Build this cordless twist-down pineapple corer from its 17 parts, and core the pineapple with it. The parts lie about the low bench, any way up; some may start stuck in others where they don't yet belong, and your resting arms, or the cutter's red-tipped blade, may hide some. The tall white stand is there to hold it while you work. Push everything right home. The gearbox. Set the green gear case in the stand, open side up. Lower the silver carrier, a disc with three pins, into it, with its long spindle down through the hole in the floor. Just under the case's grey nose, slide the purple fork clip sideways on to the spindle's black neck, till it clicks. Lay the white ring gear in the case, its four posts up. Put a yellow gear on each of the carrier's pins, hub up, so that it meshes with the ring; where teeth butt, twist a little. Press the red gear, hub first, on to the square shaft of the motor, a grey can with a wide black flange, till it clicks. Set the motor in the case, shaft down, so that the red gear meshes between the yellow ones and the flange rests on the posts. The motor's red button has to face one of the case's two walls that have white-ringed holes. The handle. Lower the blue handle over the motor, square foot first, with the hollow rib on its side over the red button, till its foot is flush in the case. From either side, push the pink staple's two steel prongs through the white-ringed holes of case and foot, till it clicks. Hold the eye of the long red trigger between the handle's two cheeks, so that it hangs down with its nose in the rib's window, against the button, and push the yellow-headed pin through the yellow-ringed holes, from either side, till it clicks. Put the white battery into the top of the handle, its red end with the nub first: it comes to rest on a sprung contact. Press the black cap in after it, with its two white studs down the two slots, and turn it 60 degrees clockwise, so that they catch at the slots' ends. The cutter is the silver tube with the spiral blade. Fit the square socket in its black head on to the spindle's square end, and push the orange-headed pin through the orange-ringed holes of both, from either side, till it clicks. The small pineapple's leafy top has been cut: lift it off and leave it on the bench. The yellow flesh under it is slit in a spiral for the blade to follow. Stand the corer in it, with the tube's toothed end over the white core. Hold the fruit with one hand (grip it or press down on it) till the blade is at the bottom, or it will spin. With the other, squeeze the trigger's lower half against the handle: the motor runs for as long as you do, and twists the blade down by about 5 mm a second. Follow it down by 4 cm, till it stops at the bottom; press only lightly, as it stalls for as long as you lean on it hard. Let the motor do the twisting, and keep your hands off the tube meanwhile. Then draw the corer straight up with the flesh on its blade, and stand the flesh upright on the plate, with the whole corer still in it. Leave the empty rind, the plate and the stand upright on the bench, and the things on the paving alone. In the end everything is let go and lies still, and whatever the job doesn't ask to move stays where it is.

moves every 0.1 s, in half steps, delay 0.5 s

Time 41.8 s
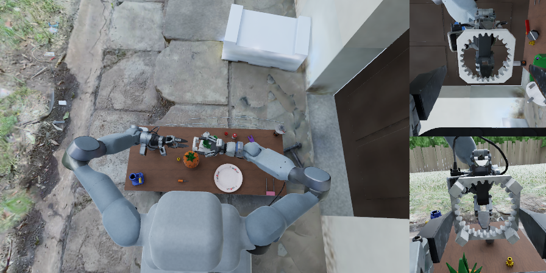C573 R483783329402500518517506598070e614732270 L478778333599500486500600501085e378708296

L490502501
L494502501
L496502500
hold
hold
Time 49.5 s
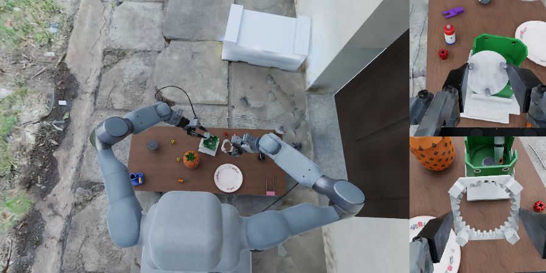C573 R530806332448582523539499592070e626710254 L500809354578559479481490402040e406697313

L510494483499480526490
L510492485501482526490e509458495
L510490485501482526490e511464495
L517488488501480524490
L516488486501480524490
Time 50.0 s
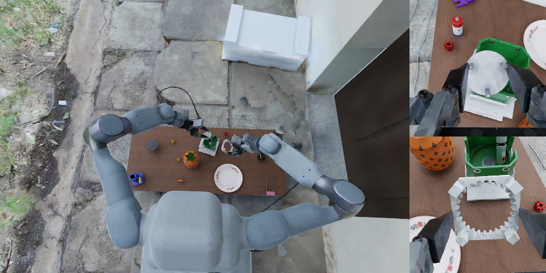C573 R530806332448582523539499592070e626710254 L501806353569572490498488401040e407686312

L515490488501480526490
L515490490501482526490
L517490490501482524490e545480504
L513490492501480524490
L513490492501480526490
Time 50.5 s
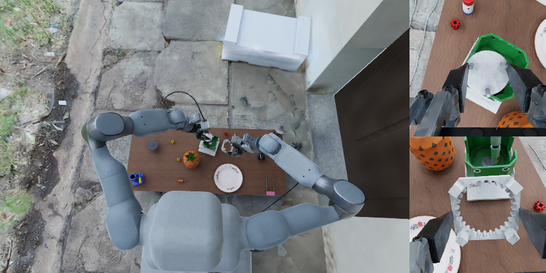C573 R530806332448582523539499592070e626710254 L502805350552585501519490402040e411678311

L512490499502490514490
L509490505
L497494508
L499496506
L499496506
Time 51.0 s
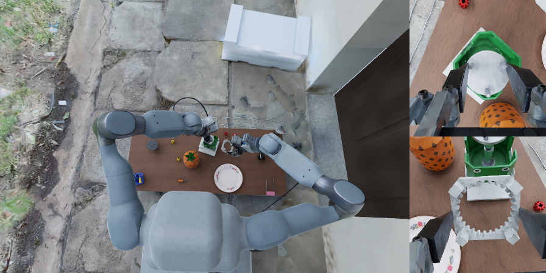C573 R530806332448582523539499592070e626710254 L503804346529595509540496408040e421673313

L499496506
L499496506
L499496506
L499498504
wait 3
L498506502
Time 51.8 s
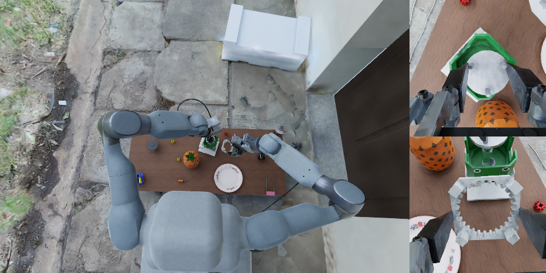C573 R530806332448582523539499592070e626710254 L504802346525596510542498409040e426672313

L498510502502500502490
L500518500
L501524496
L500528496e515508504
L498528498e515510504
L498528496
L500528496
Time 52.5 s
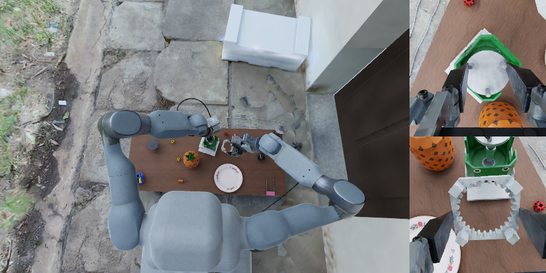C573 R530806332448582523539499592070e626710254 L504803347525596512542500409040e426672313

L502530498
L500532498
L500532498
L500528498
L500524498
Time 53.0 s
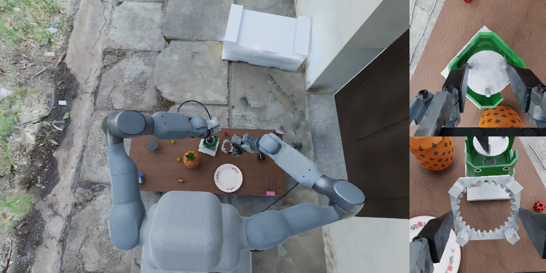C573 R530806332448582523539499592070e626710254 L504809347525596511542500409040e428675314

L500516498e493520505
L500514498e492520503
L502514498
L500516498
L500518498
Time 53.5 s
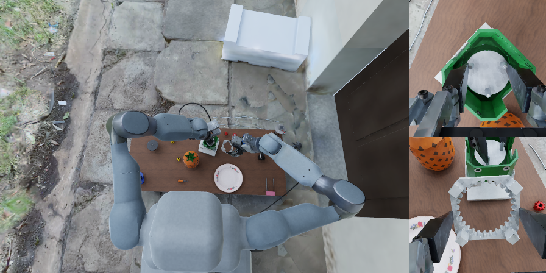C573 R530806332448582523539499592070e626710254 L504815347525596511542500409040e430679316

L502516498
L500510498
L500504498
hold
L502502498
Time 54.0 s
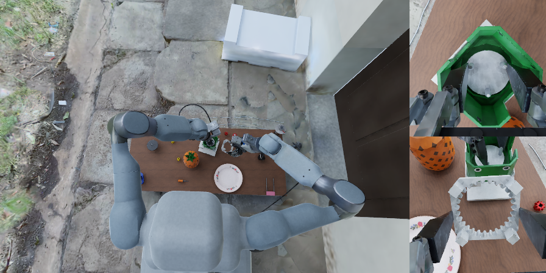C573 R530806332448582523539499592070e626710254 L504819347525596511542500409040e429683317

L502502498
L500502498
L500502498
L500502498
L502502498
L502504498
L500502498
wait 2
L500502498500500500514
L500502498500500500509
L496490499500500500506
L494478497
L487448494
L485426490
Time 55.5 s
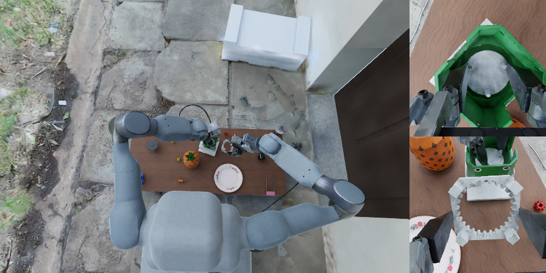C573 R530806332448582523539499592070e626710254 L504820347525596511542500409040e429683317

L489432491
L495454491
L499480490
L503492496
L503498496
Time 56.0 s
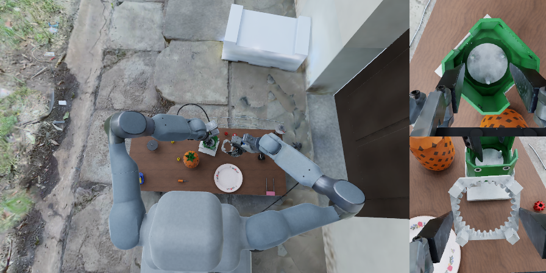C573 R530806332448582523539499592070e626710254 L501811346524596511543500410048e426679315

L501498496
L502498498
L502498498
L502498498
L502498498
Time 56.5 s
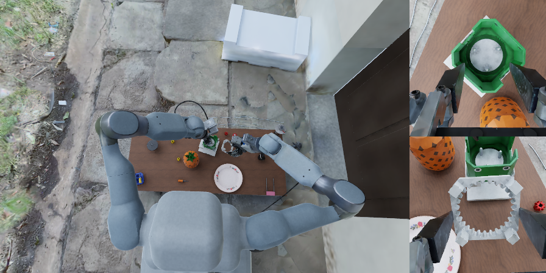C573 R530806332448582523539499592070e626710255 L500806345525596511542500409048e420673312

L502498498
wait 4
R493500505499500494490 L490498499504504485507
R487500508497500490490 L478498501509508473507
R468498516494498481490 L461506493508508469506
R457498524490500471490 L462510487506508469500
R443492529492498469490 L462510485504508469500
R453496530492498467490 L464508488506508469500
R472500534491498459490e350320652 L463510491508506469500
R478502537493498459490e322342625 L462512489506506469500
R475504539493498461490 L462512489506508469500
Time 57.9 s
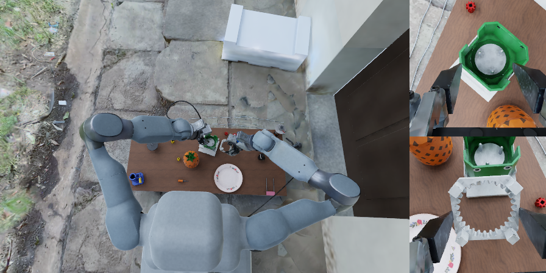C573 R524807334459589519539499592070e618705267 L496805347547587516536498407055e406676308

R471508540493498463490 L461510497508508469500e437560464
R476508533495500472490e332440543 L460512499506506469500e443564465
R487506528498500480490e372460520 L462510501506504469500
R503504522500500488490 L464508501508506469500
R503500512 L464510501510508468500
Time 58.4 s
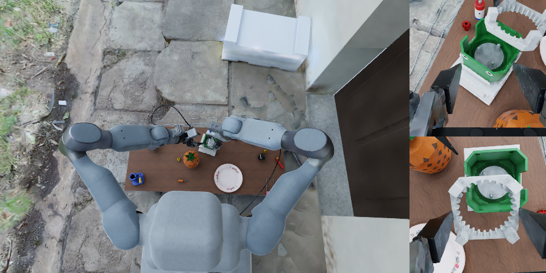C573 R511808339487599508537498593069e586677299 L490805346572567518527497404055e387686300

R504498503 L464514503509506473500
Re471480496 L468516502507504477500e479570474
Re467478494 L474512501506504481500e478568472
R506498503 L484510504503500490500
R506500501 L489508505503500492500
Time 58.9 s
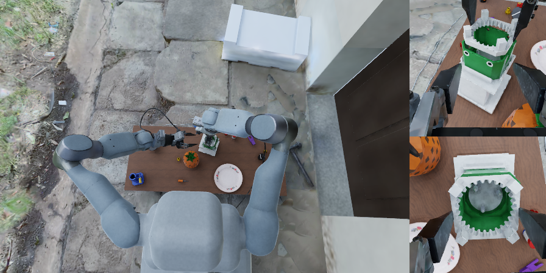C573 R507809343502600505536495593069e556666307 L483806346590541516519498402055e376700293

L488502501504504487500
L484510498504504485500e491558475
Re488492498 L484512500504504485500e488564469
Re486492498 L484510502503500490500
L490506503
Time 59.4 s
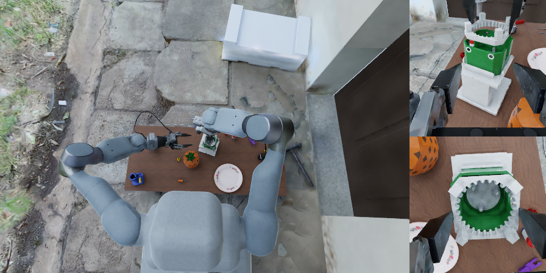C573 R507809344502600505536495593069e553663307 L478807346595526515515500401055e373713289

hold
Le497510494
Le497510494
L500504498
L500506496
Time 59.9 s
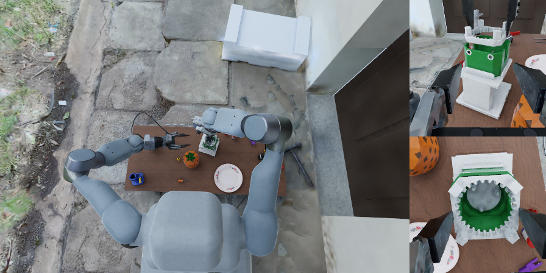C573 R507809344502600505536495593069e551662307 L476808346598517513513502401055e372721286

L500506496
L500504498
L500504498
L500504498
L500504498
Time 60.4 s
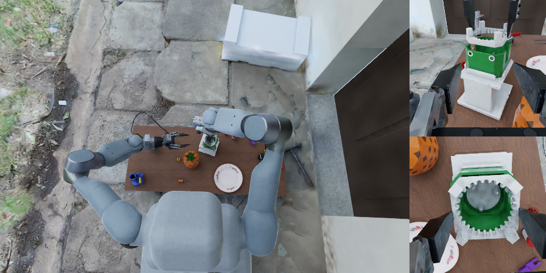C573 R507809344502600505536495593069e551663307 L475808346598517513513502401055e372722285

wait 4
R500508500
R502514500
R502514500
R502512500
R500510502
R500510502
R500510502
R500510502
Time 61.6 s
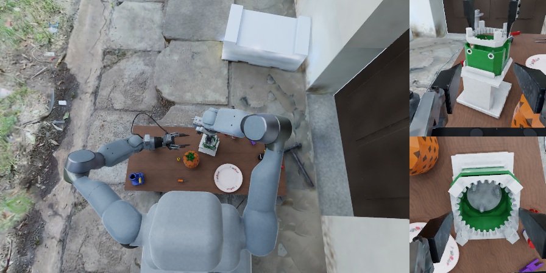C573 R507810343502600505536495593069e551663307 L476809346598517513513502401055e372722285

R502510502
R502510502
R500512500
R500508500
R500504500
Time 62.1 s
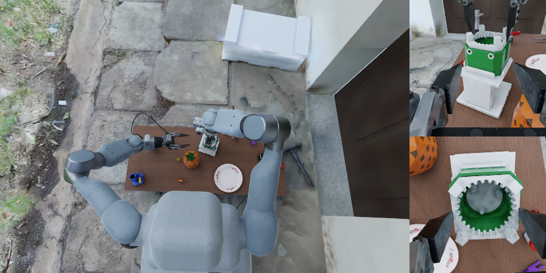C573 R507813343502600505536495593069e551665308 L476809346598517513513502401055e372722285

hold
hold
hold
hold
hold
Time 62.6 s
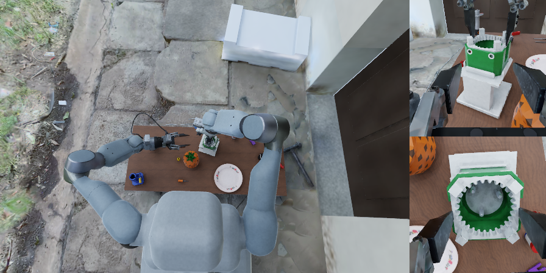C573 R507814343502600505536495593069e551666308 L476809346598517513513502401055e372722285

hold
R500510502
R500518502
R502514500
R502510500
R500512502
R500514500
R500514500
R502514502
R502512502e509516505
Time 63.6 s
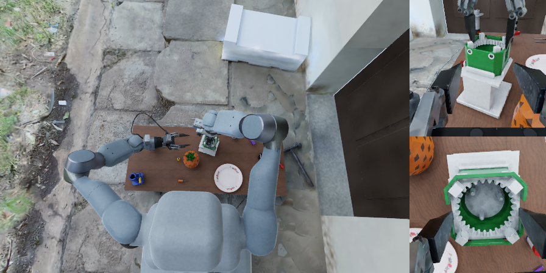C573 R507817343502600505536495593069e550668309 L476809346598517513513502401055e372722285

R502508502e508512503
R500508500
R502506500
R502506500
R502506500
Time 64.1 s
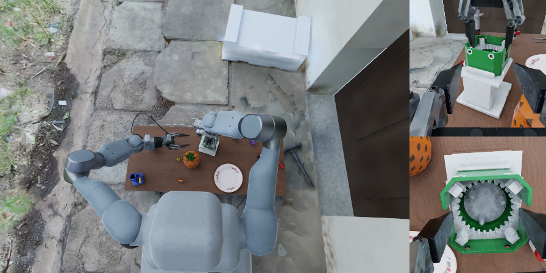C573 R507820343502600505536495593069e550670310 L476809346598517513513502401055e372722285

R502504500
R502504500
R502504500
R502504500
R502504500
R502504500
R502504500
R502504500
R500504500500500500514
R500504500500500500513
R502502500500500500510
R500498502
R500474502
R500450502
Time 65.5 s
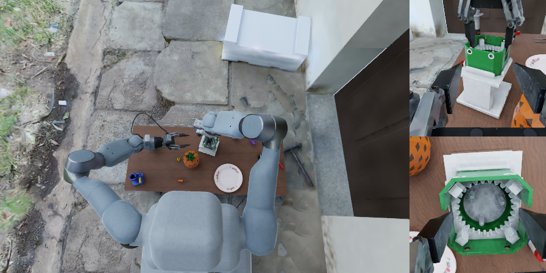C573 R507820344502600505536495593071e551671310 L476809346598517513513502401055e372722285

R500434504
R500430502
R500446500
R500462502
R502484498
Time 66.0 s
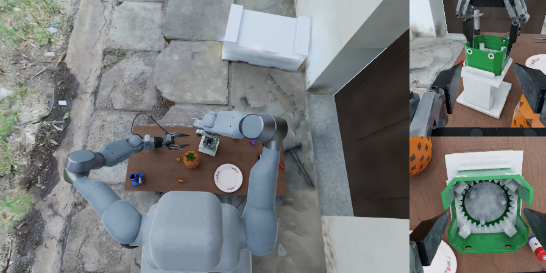C573 R507816343502600505536495593081e551669309 L476809346598517513513502401055e372722285

R502492500
hold
hold
hold
hold
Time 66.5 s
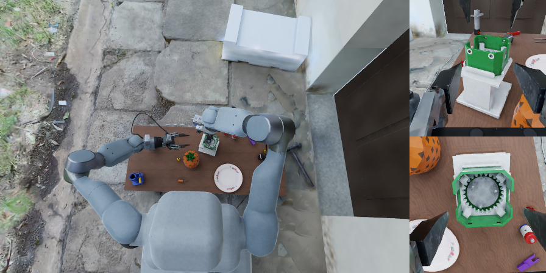C573 R507806344502600505536495593081e553661306 L476809346598517513513502401055e372722285

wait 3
R514500498502504502464
R528500498504510503464
R550502500507518507474
R566502498509522511491
R562502496507518509500e550482478
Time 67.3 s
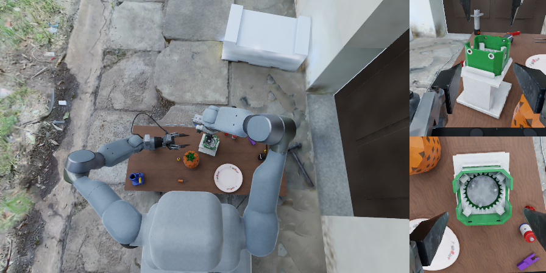C573 R507805344502600505536495593081e554660305 L476809346598517513513502401055e372722285

R560510493507518509500e540488479
R566516498509520509500
R570518493507520507500
R562524494507518507500
R562530496507520509500
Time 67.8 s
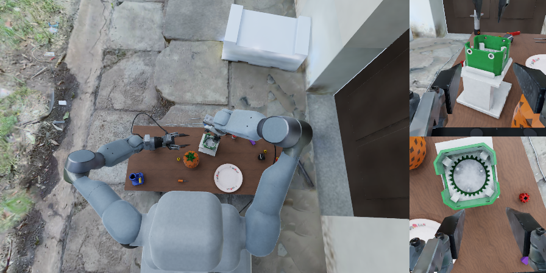C573 R519805344496599511549492587045e567659301 L476809346598517513513502401055e372722285

R564536494507520509500
R565538492507520509500
R565538492507520509500
R565540492507520509500
R563540492507520509500
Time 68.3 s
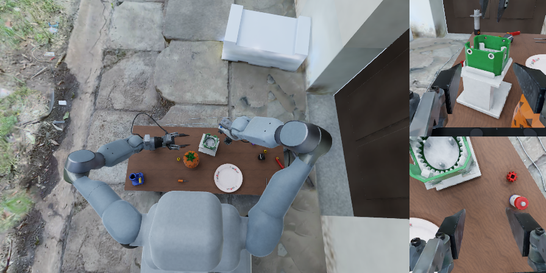C573 R534809345491597520564490576045e580660296 L476809346598517513513502401055e372722285

R568540493507522509500
R566538494507520507500
R568538495507520507500e558544464
R568538497509520509500e560548460
R566538498509522509500
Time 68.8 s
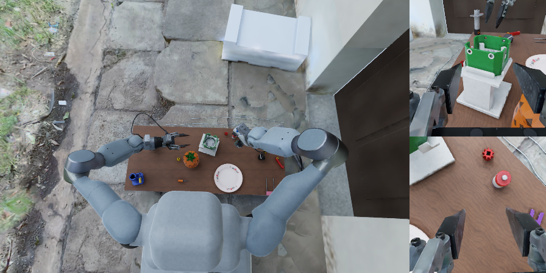C573 R549818345486594530577491563045e595667290 L476809346598517513513502401055e372722285

R558536497507518507500
R552530495505516505500
R546526496505514505500
R536520497504510503500e524526479
R530518496502508502500
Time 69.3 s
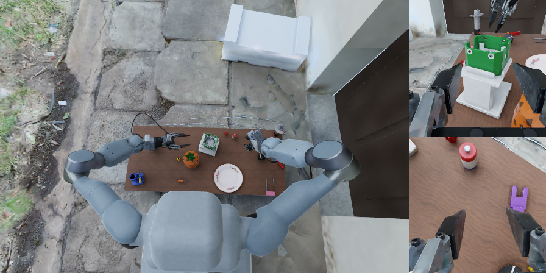C573 R565826344485590540588494548045e608677282 L476809346598517513513502401055e372722285

R520512499502506502500
R516510502502504502500
R516510500502504502500
R516510500502504502500
R516510500502504502500
